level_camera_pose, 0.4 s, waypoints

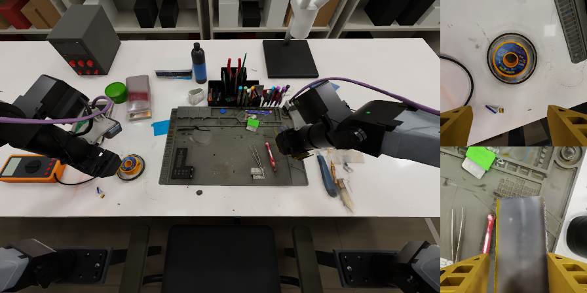R 199 462 259, -11 90 42, 95 -2 31, 47. L -304 425 181, 6 99 15, 91 1 -42, 63. Camera 542, -1 89 46, 100 1 0
R550615315489590542595498531047 L424606295506599515591501458063

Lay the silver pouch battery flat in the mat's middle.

R509614314488585552597499523036
